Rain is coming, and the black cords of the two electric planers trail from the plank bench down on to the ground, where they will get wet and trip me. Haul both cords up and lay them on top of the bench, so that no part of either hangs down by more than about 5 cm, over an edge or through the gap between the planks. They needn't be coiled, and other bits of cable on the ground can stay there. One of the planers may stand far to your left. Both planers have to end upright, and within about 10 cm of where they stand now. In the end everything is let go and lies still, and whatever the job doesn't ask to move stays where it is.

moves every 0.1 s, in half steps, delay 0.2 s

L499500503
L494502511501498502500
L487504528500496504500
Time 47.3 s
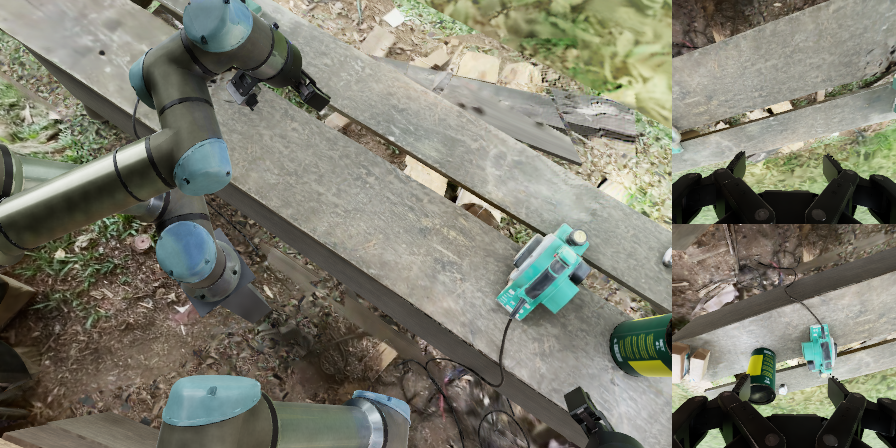C574 R599700227536589529443496582087 L489701373536589528441499581088

L476506544501494506500
L468506559499492507500
L460510570499492507500
L449512584498490510500
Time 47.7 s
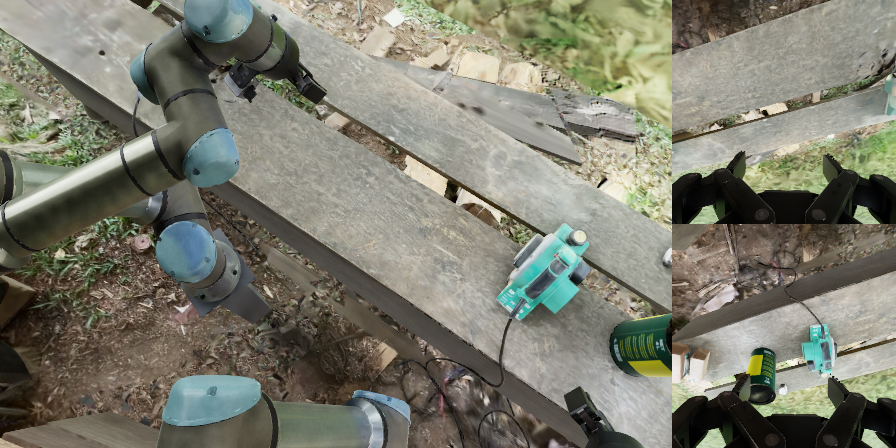C574 R599700227536589529443496582087 L485703380532590529439496579088

L435516592496488511500
L419518602496486511500
L402524607494486511500
L386526611493486510500
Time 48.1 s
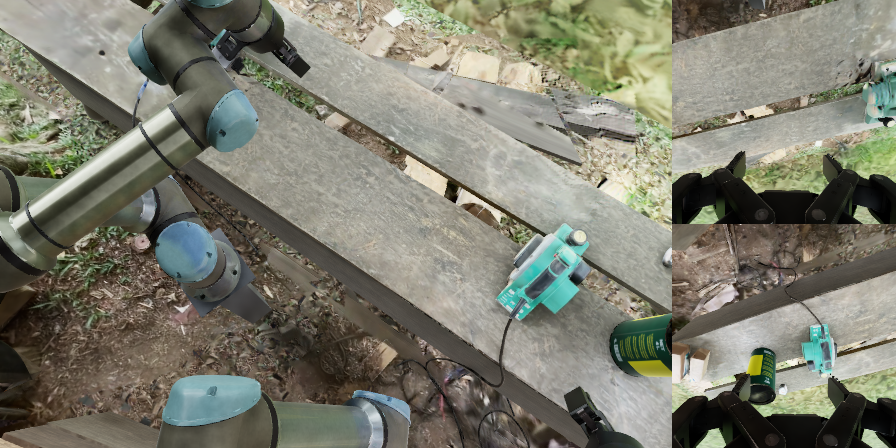C574 R599700227536589529443496582087 L474706396524593529433494574088

L368530610491486509500
L351534607492484506500
L333540600492484506500
L315542591491484504500
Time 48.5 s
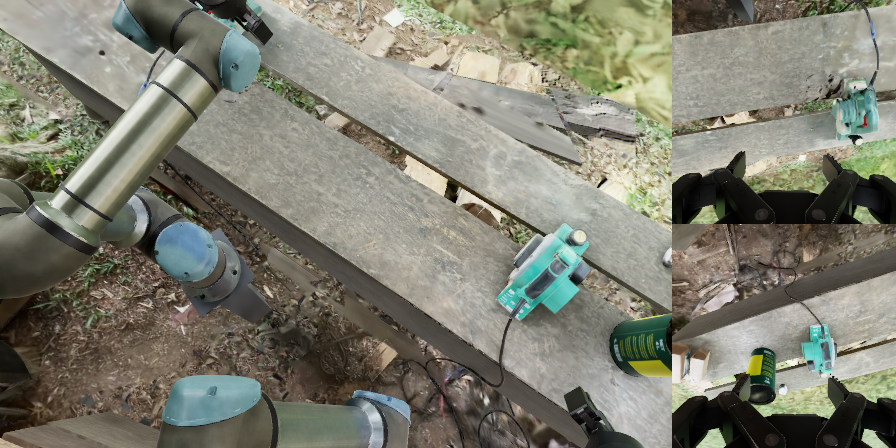C574 R599700227536589529443496582087 L451711416515595526427493568088

L300546578490484502500
L288548562491484500500
L280552543493482499500
L275554524492484497500
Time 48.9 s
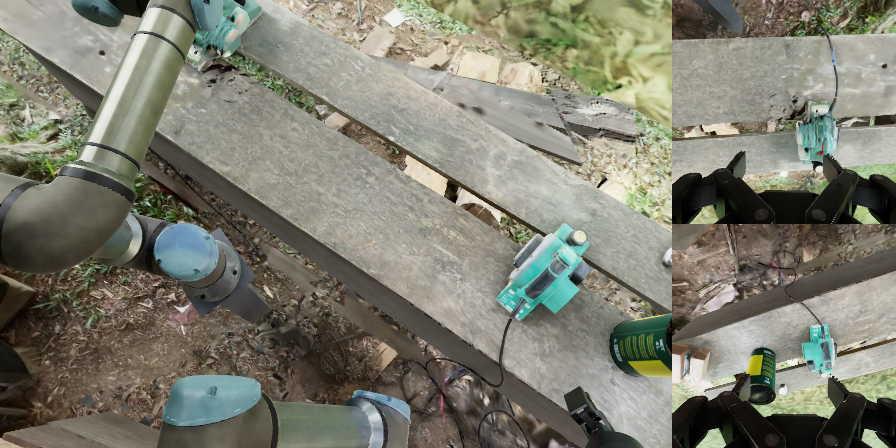C574 R599700227536589529443496582087 L415720431511597521421496561088

L273556505494484496500
L278556487496484495500
L285554470497484495500
L298552455497486495500
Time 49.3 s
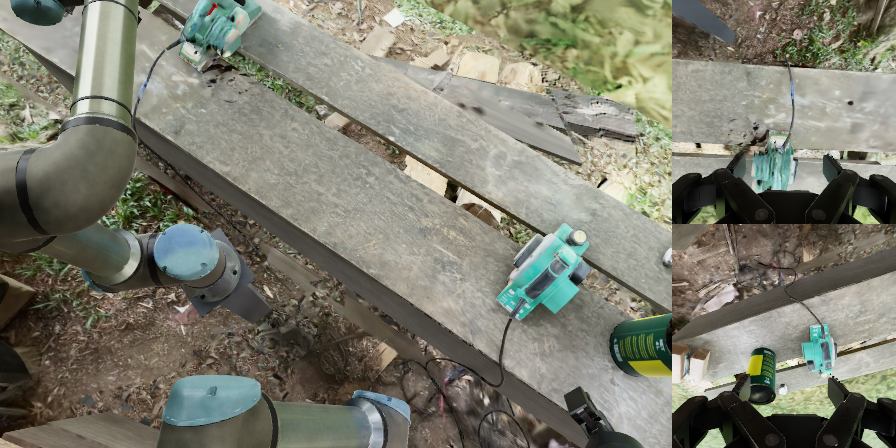C574 R599700227536589529443496582087 L373730433511598518415500552088

L314550443499488494500
L333548437499488494500
L354542438502490495500
L377536440502490495500
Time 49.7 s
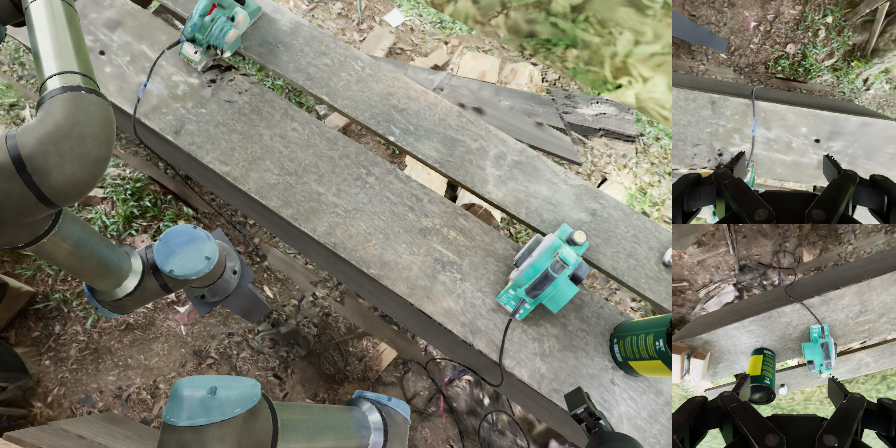C574 R599700227536589529443496582087 L338740424513597518411504545088

L403530448503492496500
L430522458501494497500
L458514476
L482504489
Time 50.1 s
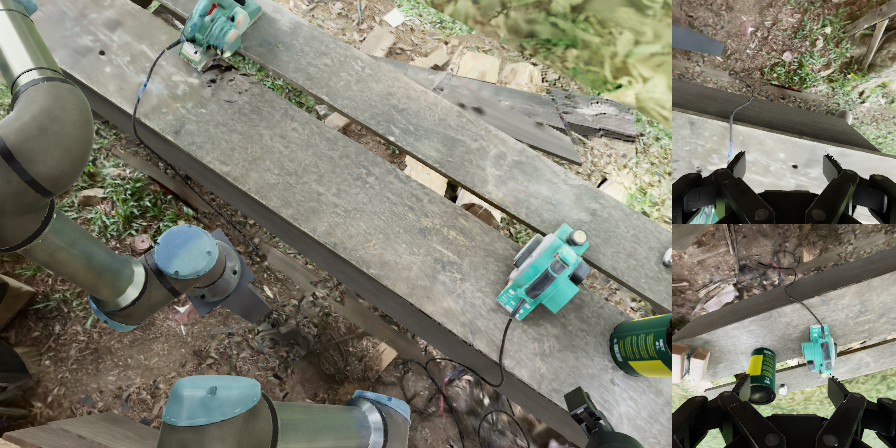C574 R599700227536589529443496582087 L319746414515597520408506540088

L495500498
hold
hold
hold
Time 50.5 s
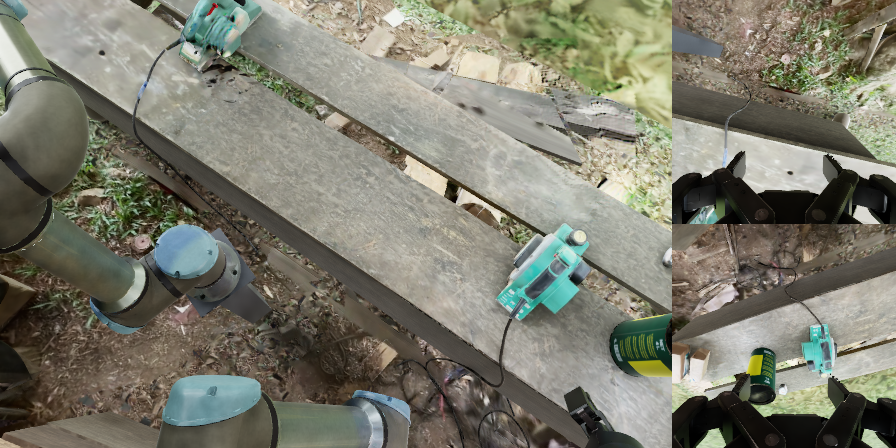C574 R599700227536589529443496582087 L317746412515597520408506540088

hold
L497508504
L494534516501502497500
L491570533504502494500
L488612545506504489500
L487648552508506485500
L489682556509508482500
L498710552511510482500
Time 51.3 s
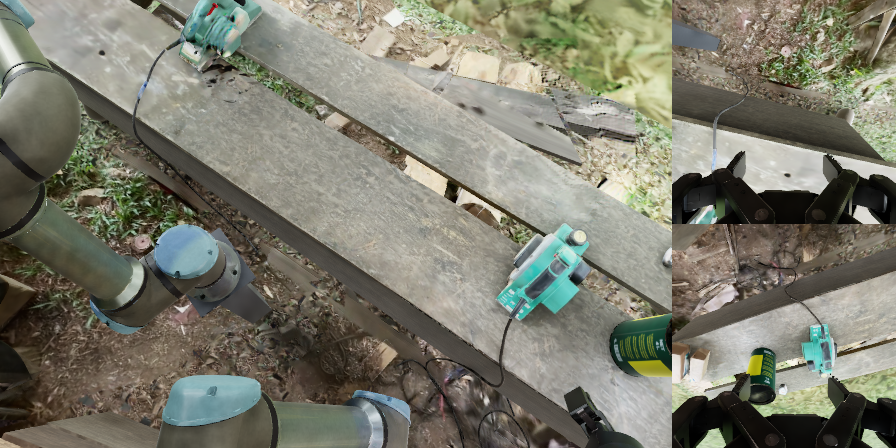C574 R599700227536589529443496582087 L314764420521595523410510542088

L509734542512510479500
L522752527514510478500
L537762509516508477500
L554764488518508476500
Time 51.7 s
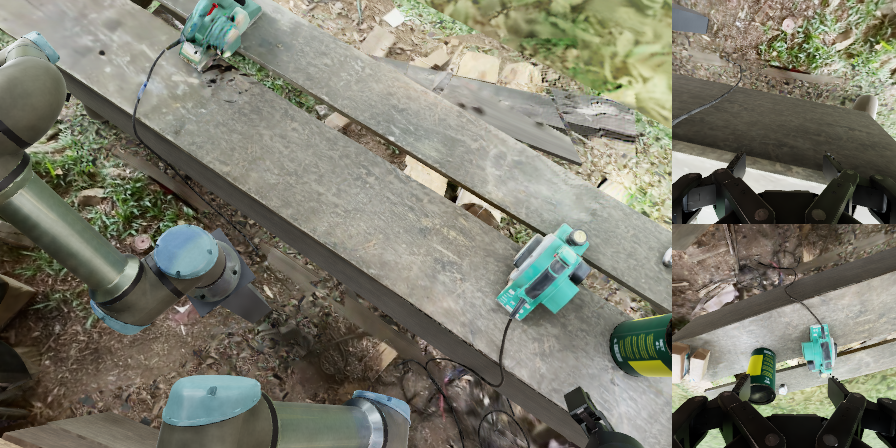C574 R599700227536589529443496582087 L315805429535589529414517549088

L573760468518508476500
L588748448519508475500
L605732431518506478500
L613708416519504480500
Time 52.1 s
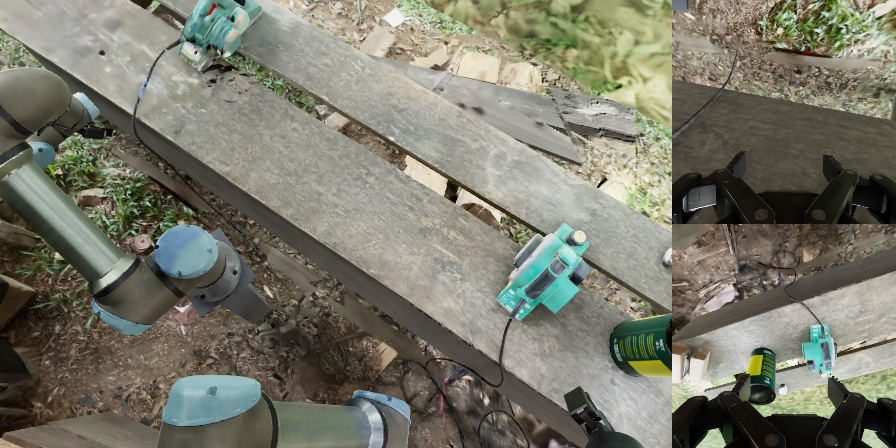C574 R599700227536589529443496582087 L327853425549579537420523556088

L621682408518504481500
L619654405518502483500
L616626408517502483500
L605600413514500487500
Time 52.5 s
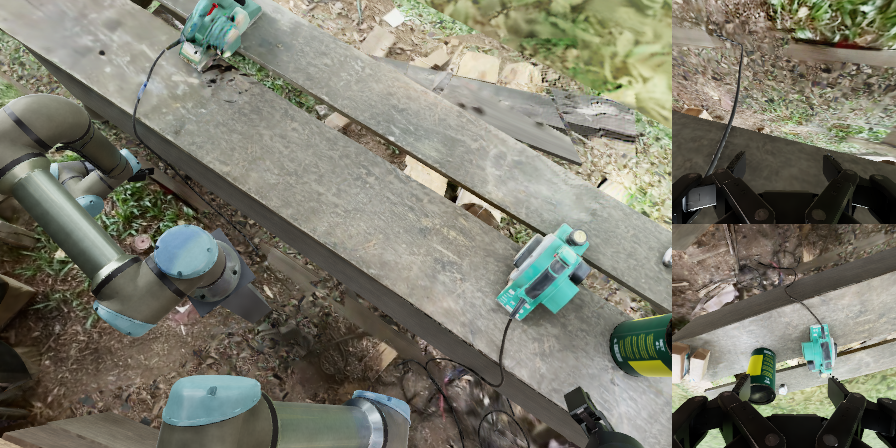C574 R599700227536589529443496582087 L351891407560566546425526561088

L589574425513500490500
L569550444509500491500
L543528464505500496500
L519512484
